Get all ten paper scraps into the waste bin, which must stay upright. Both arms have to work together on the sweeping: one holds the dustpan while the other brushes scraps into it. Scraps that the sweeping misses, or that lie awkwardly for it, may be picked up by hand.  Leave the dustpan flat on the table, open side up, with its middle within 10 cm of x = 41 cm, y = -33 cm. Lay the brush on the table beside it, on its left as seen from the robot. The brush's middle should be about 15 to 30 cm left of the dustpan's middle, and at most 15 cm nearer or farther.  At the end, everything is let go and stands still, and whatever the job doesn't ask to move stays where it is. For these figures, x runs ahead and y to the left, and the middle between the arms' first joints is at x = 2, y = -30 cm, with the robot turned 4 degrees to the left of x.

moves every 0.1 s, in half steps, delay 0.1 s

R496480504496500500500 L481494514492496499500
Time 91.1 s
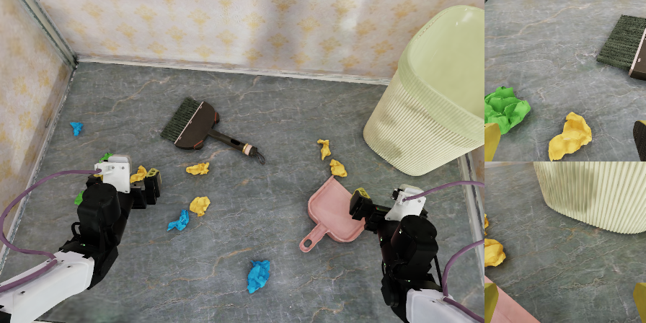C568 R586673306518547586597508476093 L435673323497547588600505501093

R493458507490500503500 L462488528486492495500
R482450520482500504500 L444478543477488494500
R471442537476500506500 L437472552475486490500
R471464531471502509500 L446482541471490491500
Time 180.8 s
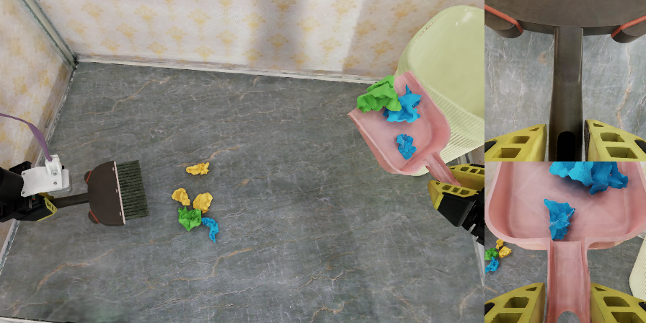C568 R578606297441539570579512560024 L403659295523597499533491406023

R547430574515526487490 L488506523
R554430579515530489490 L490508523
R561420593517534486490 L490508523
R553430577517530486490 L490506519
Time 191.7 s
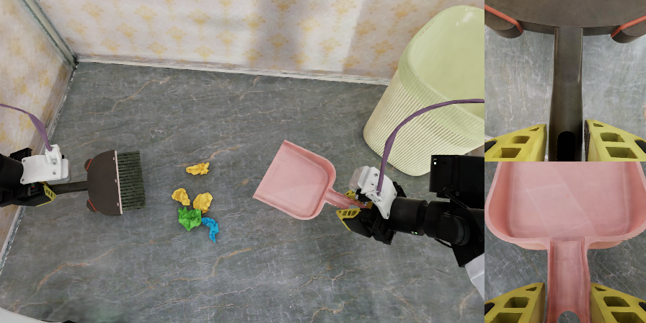C568 R548645292434569530546507588024 L401659304522597503522498402023

R457552512512474499490 L512514495486526501490
R455554512512474499490 L510514495486528501490
R445566509510470499490 L508514499484532503490
R455556508508474499490 L505514493484528503490
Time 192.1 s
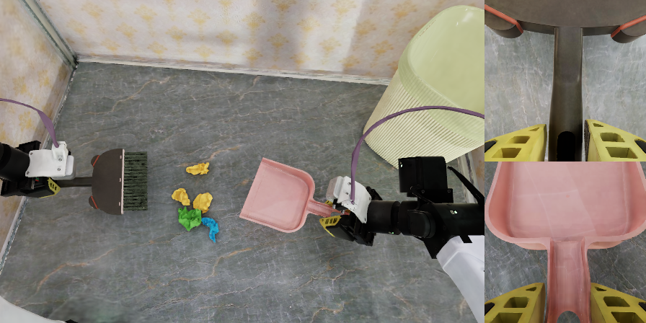C568 R541655290432570519535508593024 L403659308522597502510500401023

R457558510510476497490 L505516491482528506490
R457558512509476493490 L505516489482530506490
R455566508507476491490 L505516493483530508490
R465560509507480491490 L503518490482526506490
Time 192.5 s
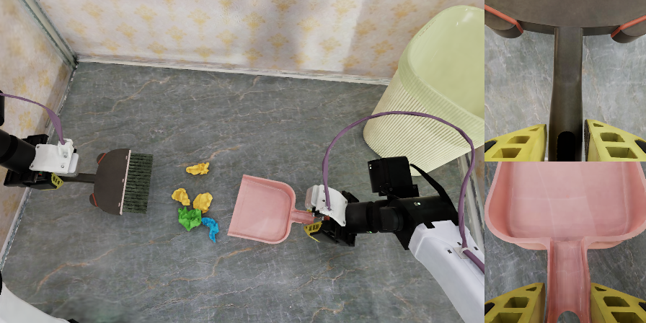C568 R534664288431572508522511597024 L404659311521598500497500400023

R481554516511488485490 L504524482483520514490
R492550519510494479490 L506528477484516520490
R496552518510498477490 L506530475484514524490
R498550518508500477490 L504530478486510523490
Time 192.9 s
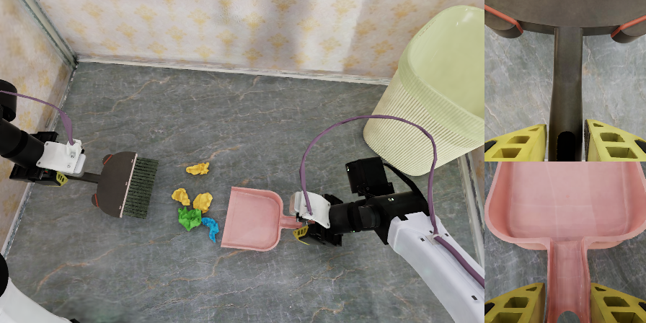C568 R531670288435576503517510598024 L407660311517599495488497401023

R500542520508502481490 L495522484492506521490
R502538522507502487490 L489520487496502524490
R502536520507504491490 L491518489498500526490
R502536518507504493490 L495516486499498530490
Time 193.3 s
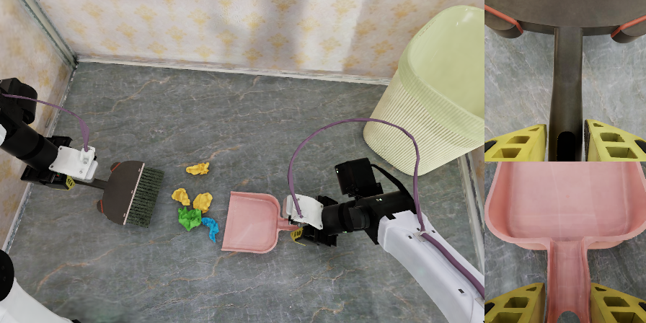C568 R531674288440580503517508598024 L408664310510599492485494401023

R502534518508504495490 L495512490501498530490
R500532518506502495490 L491512491503498530490
R498526518506502495490 L485508491502496524490
R499522516506502495490 L483504492500496520490
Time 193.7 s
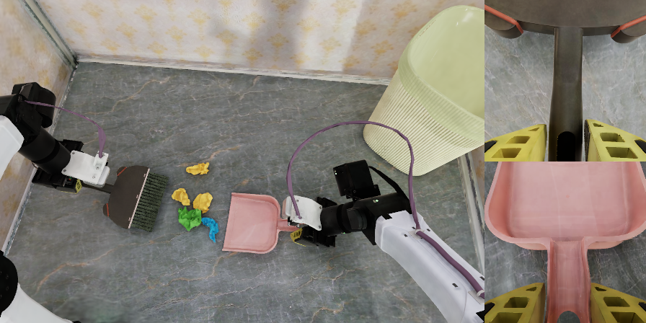C568 R531676288441580503517509598024 L410666310502600493485493401023

R500516518508502497490 L481500494499496516490
R499516516508502497490 L483498492499498514490
R499516516508502497490 L485498491499498512490
R499516514508502497490 L487498489499498512490
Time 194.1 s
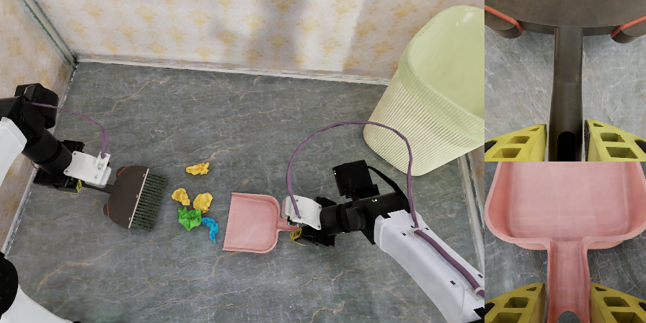C568 R531677288440580504517508598024 L410666310500600494486494401023

R499516514506502495490 L487498489499498512490
R499514514506502495490 L487498489499500512490
R499514514506502495490 L487498489497500512490
R499514514506502495490 L487500489497500512490
R499514514506502495490 L489500487497500510490
R499514514506502495490 L489500487497500510490
R499514514506502495490 L489500487497500510490
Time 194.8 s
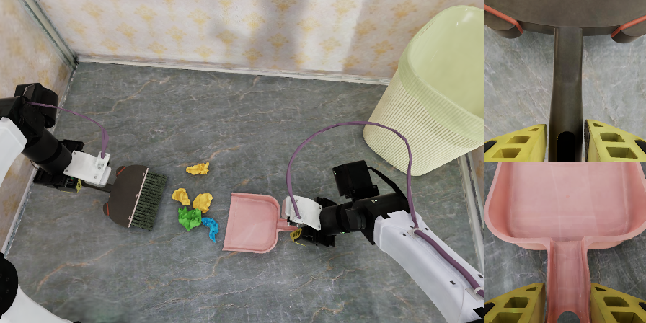C568 R531677288441580504517508598024 L409666311499600494487494401023

R499514512506502497490 L489500487497500510490
R501512508 L489500487497500510490
R504510504 L489498489499500510490
R504510500 L491498493499500508490
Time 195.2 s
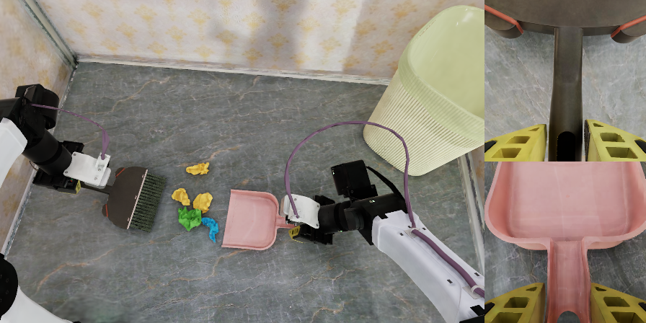C568 R531677290441580507517504598024 L409666310497600493486493401023

R504508500 L496498498
R504508498
R504508498
R504508498
R504508498
R504508498
R504508498
R504508498
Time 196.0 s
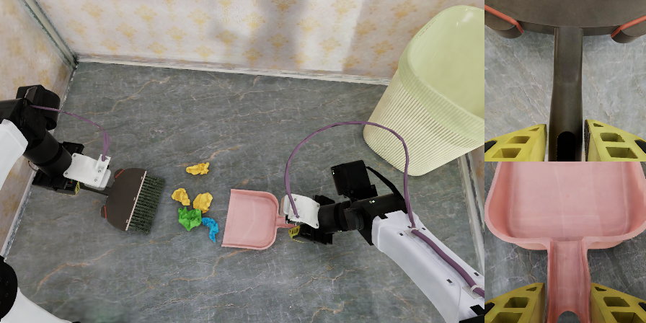C568 R531677290441580507517504598024 L408666309496600493486493401023

R504508498
R504506498
R504506498
R499502492 L518504496
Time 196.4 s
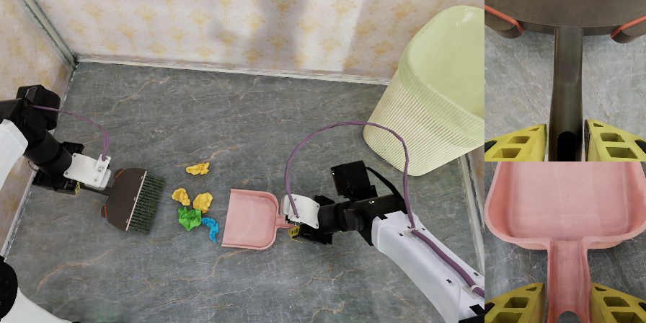C568 R531678290440580507517504598024 L408666309496600493486493401023

R497498486497500494490 L535508493500498500490
R497498486 L563508484
R499496490 L578508477500494498490
R503496492 L560504480500494496490
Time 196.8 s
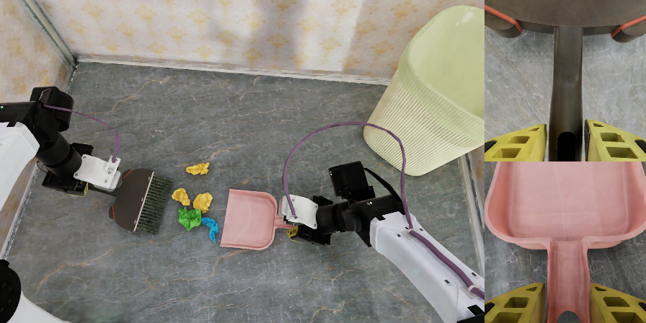C568 R530678290441580507517504598024 L416666308494600494486493401023

R503496492 L560504480500490496490
R503496492 L566504478500488496490
R503496492 L554502481500490496490
R503496492 L567504482500494496490
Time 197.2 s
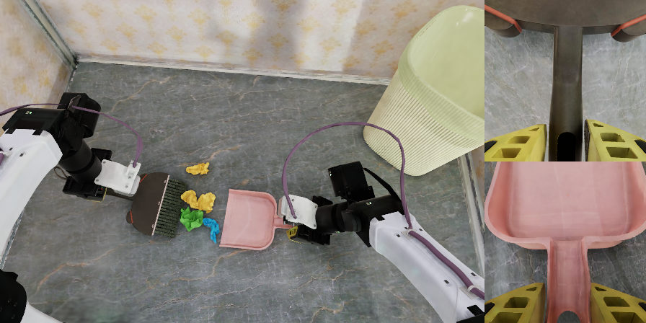C568 R530678290441580507517504598024 L426666305493600494488493401023

R503496492 L571504483499492494490
R503494492 L555504485497492494490
R503494492 L567502484497496494490
R503496492 L573502481497494494490
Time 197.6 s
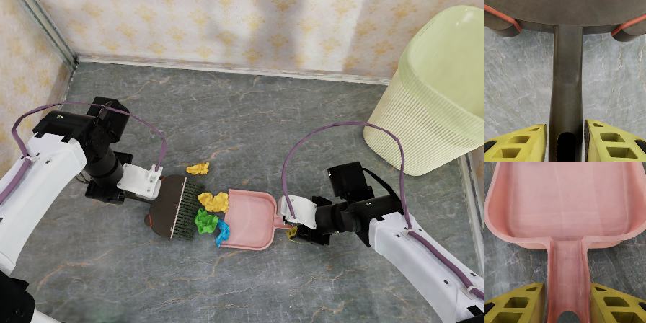C568 R529678290441580507517504598024 L435666304492600494489494401023

R503496492 L559502483497494494490
R505496491 L559502483497496494490
R505496491 L555502485495494492490
R505494491 L561502486495494492490
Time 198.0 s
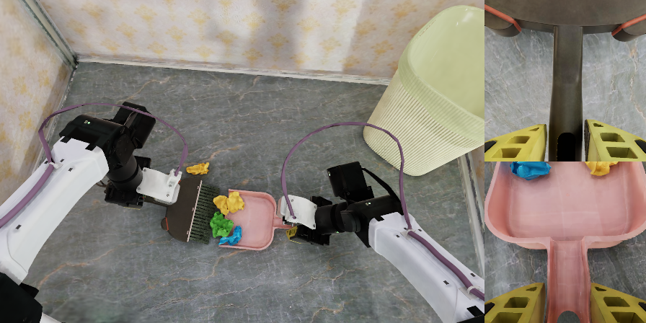C568 R529678290441580507518504598024 L444666302492600495490495401023

R505496491 L571502485495496492490
R505496491 L553502489495496492490
R505494491 L531506491491494493490
R503496492 L514488499490500481490
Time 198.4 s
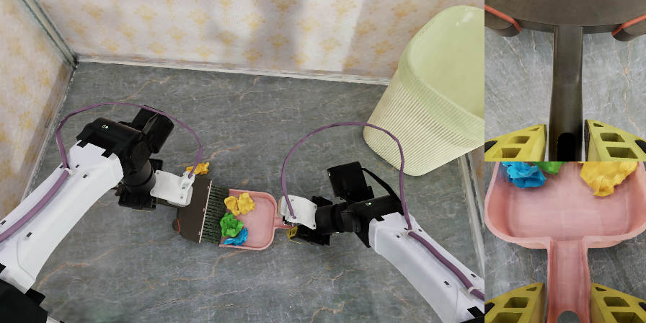C568 R530678290442581507518504598024 L450665301491600497491496400023

R503494492 L503466506489504471490
R505490491501498506490 L477456510487506463490
R505484491501498512490 L457458508484508461490
R507482493501498516490 L454466498485512463490
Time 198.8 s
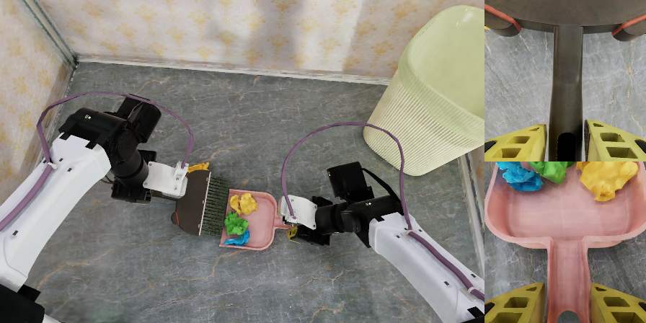C568 R530678289442581507518505598024 L446660305501600498493498400023

R503480494501498516490 L479478488485514471490
R504472498504498522490 L495480484487516471490
R502466498507498528490 L499482486487514471490
R502460500509496531490 L495482488489510471490
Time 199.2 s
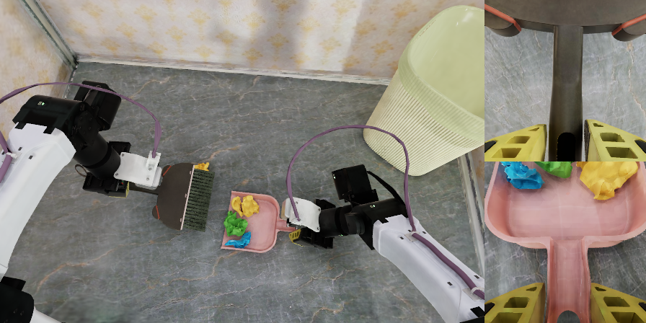C568 R532679288439579506519508598024 L440657305508600495489496401023

R497454506511496531490 L491484491490508475490
R489450511515494531490 L497488488490508477490
R487444511515492535490 L505490489490508477490
R487440511518492539490 L505494489490506477490
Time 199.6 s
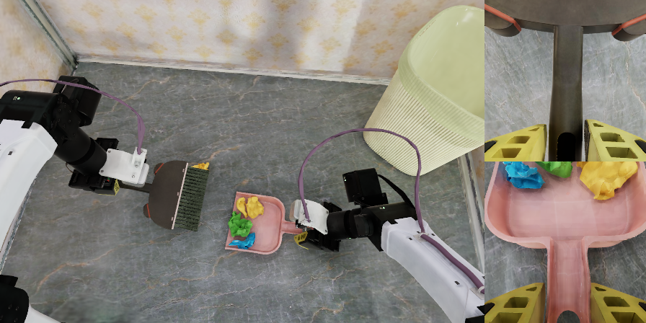C568 R534679286434575505520510597024 L436654306512599495488496401023

R489436513518494541490 L505494491488504477490
R489436511520494542490 L503494492488504479490
R487440511520494538490 L509498491488504479490
R485444515519494532490 L513502489488504481490
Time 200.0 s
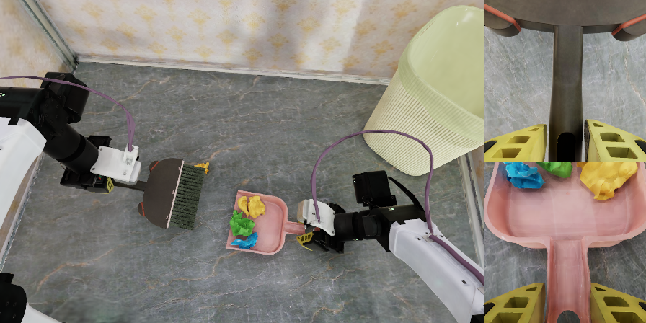C568 R535677286427568506520513597024 L434652306515599495488497401023

R484446518521494526490 L517506488488504483490
R484450518520494522490 L517506490488504483490
R486452519520494520490 L517506490488504483490
R488452517520494520490 L517506490488504483490
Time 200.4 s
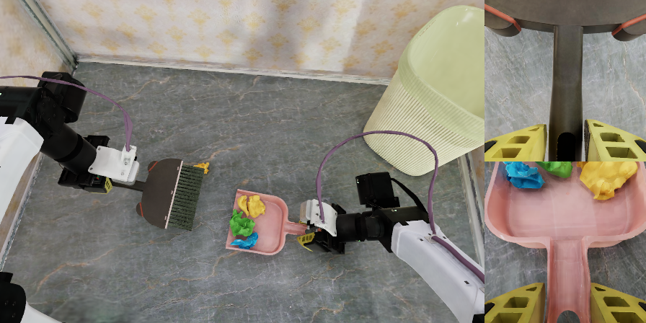C568 R534676286425566506519513597024 L434652306516599494487496401023

R488452517518494520490 L517506490490502483490
R488452517518494520490 L515506493490502483490
R488454517518494520490 L515506493490502483490
R488454519518496520490 L515506493490502483490
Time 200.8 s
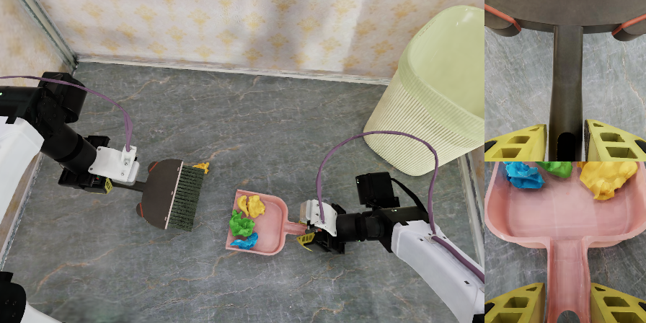C568 R534676286425566506519512598024 L434652306516599494487496401023

R488454519518496518490 L515506493491502485490
R488454517518496518490 L515506493491502485490
R488454517518496518490 L515504493491502487490
R488454517518496518490 L515502493493502487490
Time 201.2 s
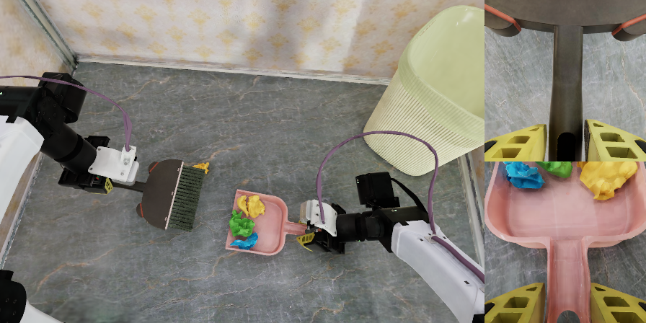C568 R534676286425566506518512598024 L434653306517598493486495401023

R488454517518496518490 L513502493493502487490
R488454517518496518490 L513502493493502487490
R489460515516496519490 L513502493493502487490
R491470511511496515490 L513502493493502489490
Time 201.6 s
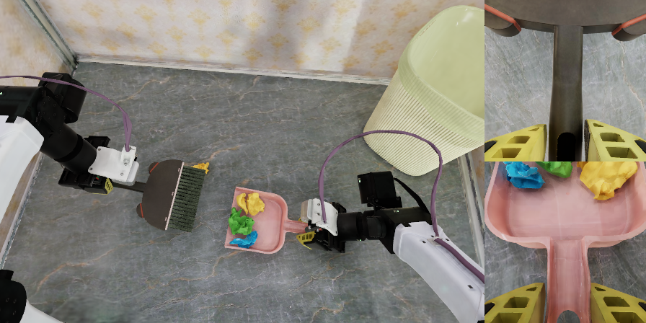C568 R534672287423563509518508598024 L434653306517598493486495401023

R493482507505496512490 L513502493493500489490
R492488503503496508490 L514502495493500489490
R494488503503498506490 L513502493493500489490
R494490505503498506490 L513502493493500489490
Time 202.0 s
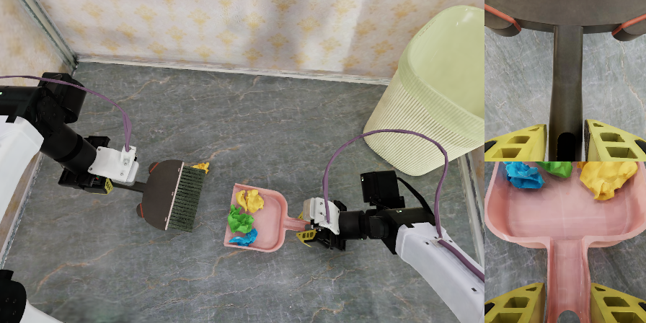C568 R533671287421561509517506598024 L434653306518598493486495401023

R494490505501498506490 L513502493493500489490
R494490505501498506490 L513502493493500489490
R494490505501498506490 L513502493493500489490
R496490504501498506490 L512502495493500489490
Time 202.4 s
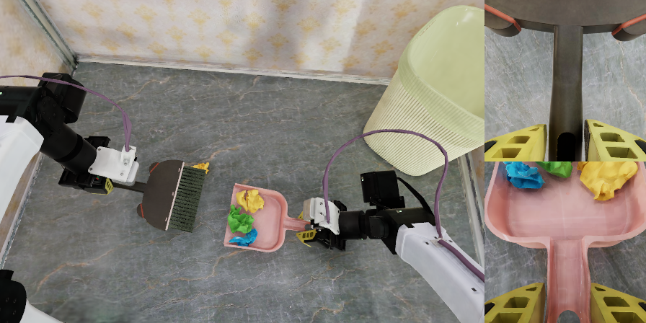C568 R533671287421561509517506598024 L435653305519598491486494401023

R494490505501498506490 L508502497495502492490
R496492504 L504500500
R496492504 L504498498
R496492504
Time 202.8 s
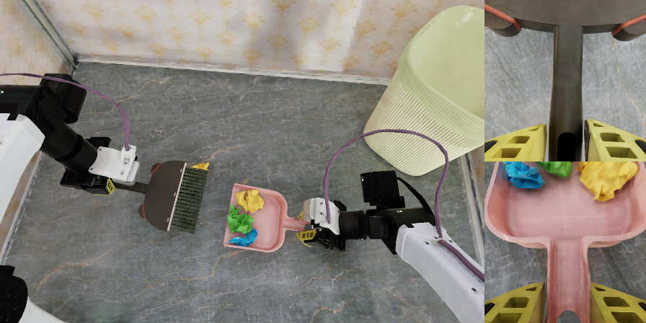C568 R533671287421560509516506598024 L436653305522597490486493401023

R498494504
R498494504
R495476516500498502490 L483508514500496498490
R492460527500496500490 L465518529500492500490
R485452552502492496490 L444528547500486500490
R480460566497488492490 L437534554500484502490
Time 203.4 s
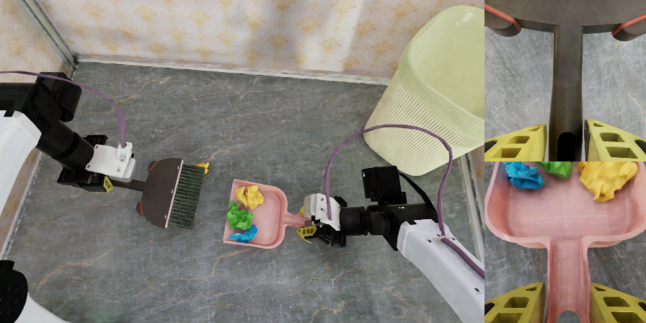C568 R533665292420559511516502599024 L431655308523597489490491401023

R480482566491486489490 L437534558502486502490
R479508560485486485490 L437534560504486504490
R481520556484486481490 L437534562506486503490
R481522556484486481490 L437534562507488505490
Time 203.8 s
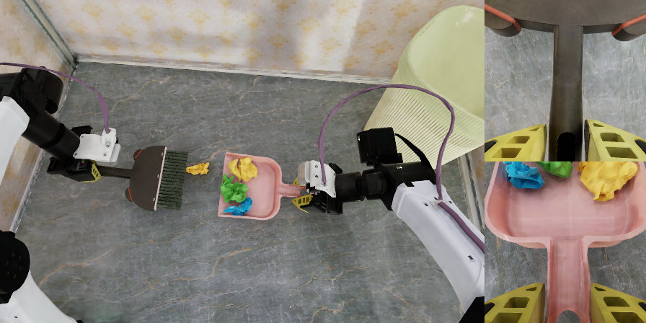C568 R529659307421561508509499600024 L421660315524596489499489401023

R481532558486484481490 L451536553507490513490
R481542558486484479490 L466536545506494524490
R485550552484484479490 L475534536505494530490
R484562542483486471490 L483536532504496540490
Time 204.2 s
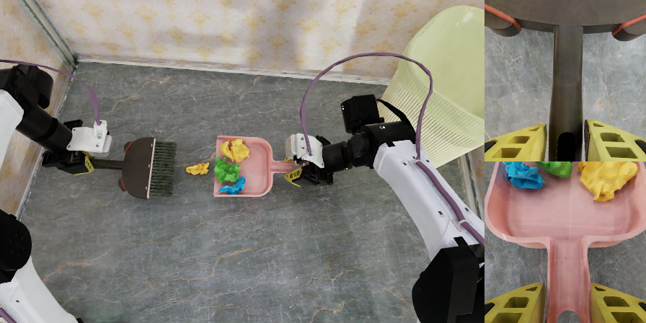C568 R525660321425566503502498600024 L416665320521597490504489401023

R486568527483488467490 L493536529504496544490
R489566511485492467490 L494532525506498544490
R495570494485494469490 L490528517505496532490
R503570486485498471490 L481520512504494524490
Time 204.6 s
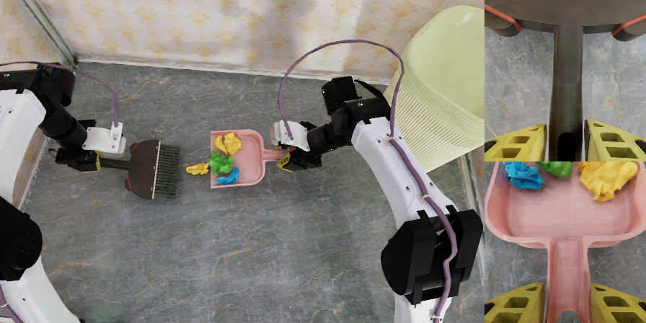C568 R522665327432574499497499600024 L418668322507599490504489401023

R505568487487500473490 L477512514506494518490
R505564491490500475490 L479510514505496516490
R503560492488500479490 L481510512505496514490
R503560492488502483490 L483510512505496514490
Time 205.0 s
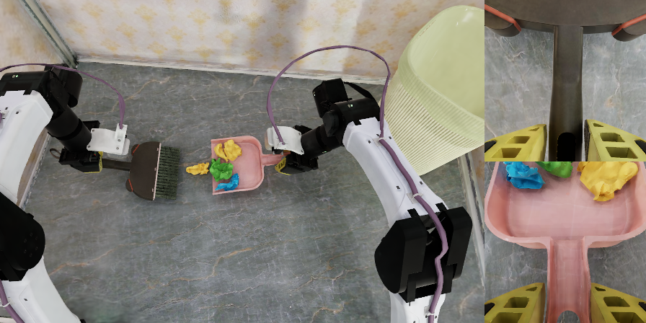C568 R522669326439579498496500600024 L417669322505599490505490401023

R503560494489502487490 L485510511505496512490
R503556494489502489490 L485510511505496512490
R501560494489502491490 L485510511505496512490
R501558492489502491490 L485510511505498512490
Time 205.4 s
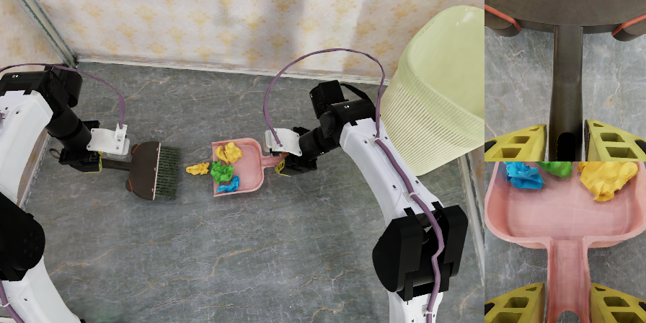C568 R522671326440580498496500600024 L417669322505599490505490401023

R501558490489502491490 L485510511505498512490
R501554490487502491490 L485510511505498512490
R501550490489502491490 L485510511505498512490
R501548492489502491490 L485510511505498512490
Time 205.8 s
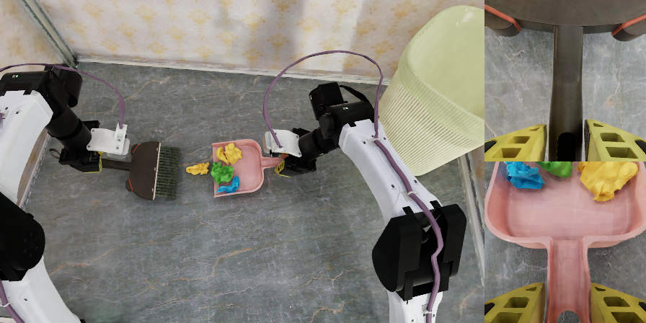C568 R523672326440580498496500600024 L417669322504599490505490401023

R501546490489502491490 L485510511505498512490
R501546490487502491490 L487508509505498510490
R501546490487502491490 L491506507505498508490
R501546490487502491490 L494502505503498506490
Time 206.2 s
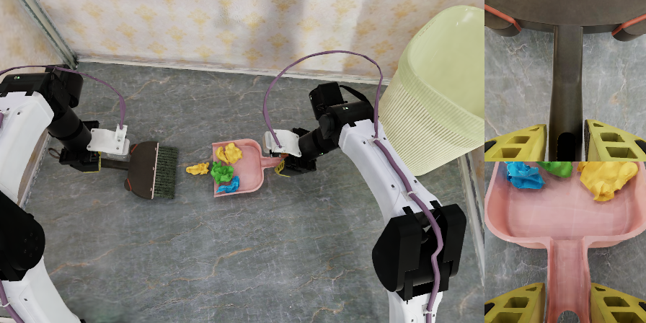C568 R523672326440580498496500600024 L416670323502600491506491401023

R501546490487502491490 L494500505
R501544490489502491490 L494500505
R501538490489502493490 L494500505
R501520494493502495490 L494500505
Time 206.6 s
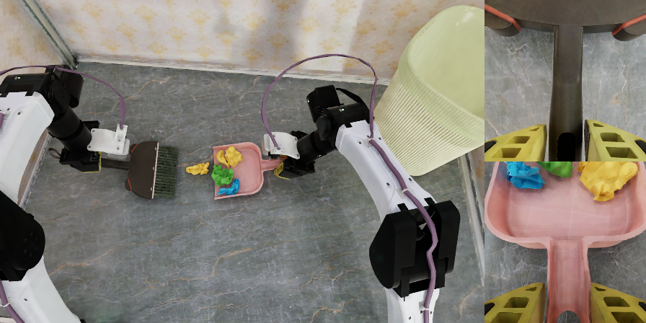C568 R522677326442582495496503600024 L416670323502600491506491401023

R502510496 L494500505
R502508496 L494500505
R502508496 L494500505
R502508496 L494500505
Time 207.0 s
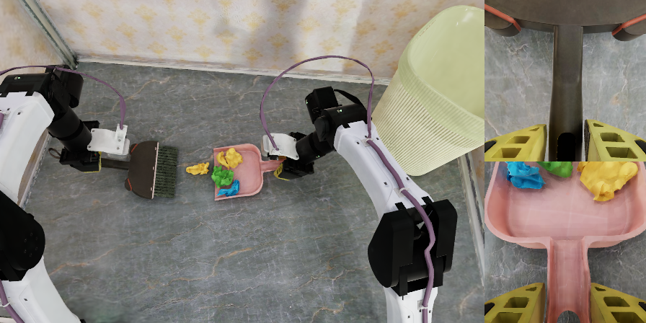C568 R523677326443582495497504600024 L416670323501600491507491401023

R502508496 L494500503
R502508496 L494500503
R500508496 L494500503
R500508496 L496500500
R500506496 L496500500
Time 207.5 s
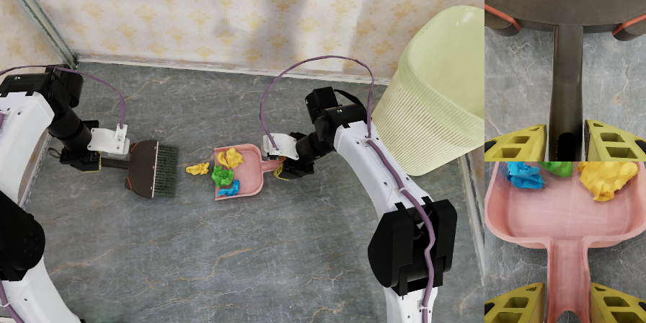C568 R523677326443582495497504600024 L415670324501600492507492401023

R500506496 L496500500
R500506496
R500506496
R500506496
R500506496
R500508498 L516498497
R500512500 L534498495
R500510500 L562498492
R500510500 L583494488
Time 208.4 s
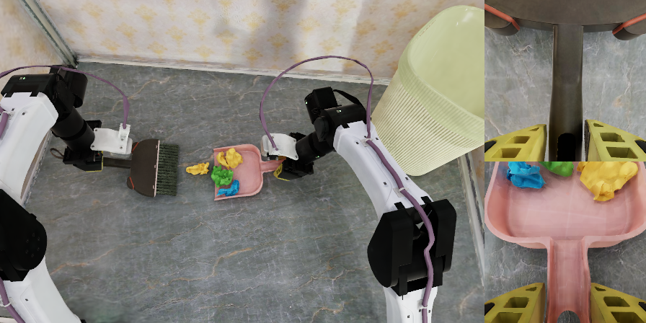C568 R522678325443582495498504600024 L418671324499600492508492401023

R500510502 L593490485
R500508500 L593486483
R500508500 L583482484
R502508500 L573480487
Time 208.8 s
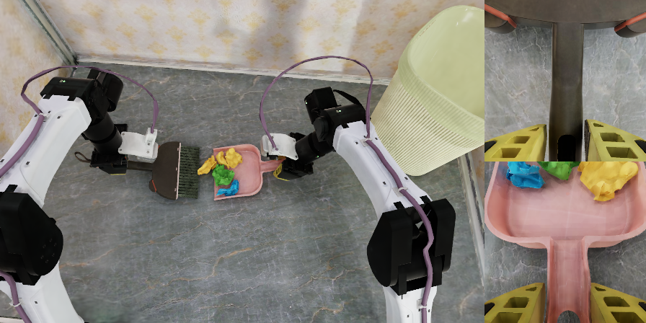C568 R522678326443582495498505600024 L432672322496600491506491401023

R502508500 L569478488503498494490
R502508500 L569478488501498494490
R502508500 L551478489501500492490
R502508500 L533478493501500490490
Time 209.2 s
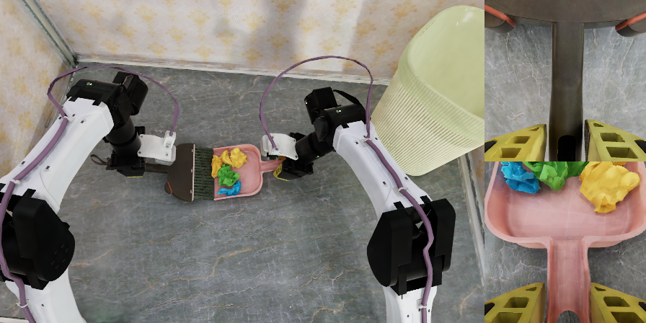C568 R522678326443582495498505600024 L439672321493599491509492401023

R502508500 L522458498504504478490
R502508500 L512438499503504470490
R504500498498500504490 L488428501504504459490
R506494497499500510490 L474420500506506453490
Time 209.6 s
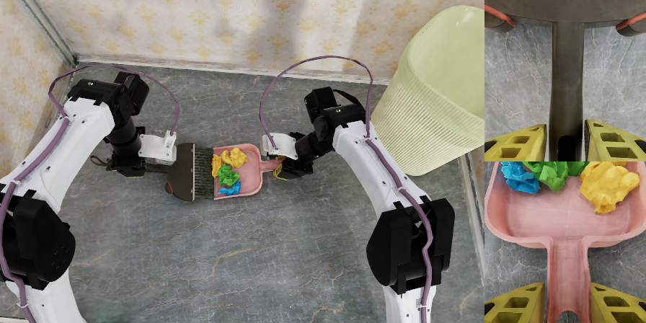C568 R522678326442582495498505600024 L438671322497600492509492401023

R508490497499500514490 L465424493504508453490
R506490495499500512490 L489436487500510462490
R506482495498500522490 L507442485501514464490
R508474497499500528490 L515444485501514466490
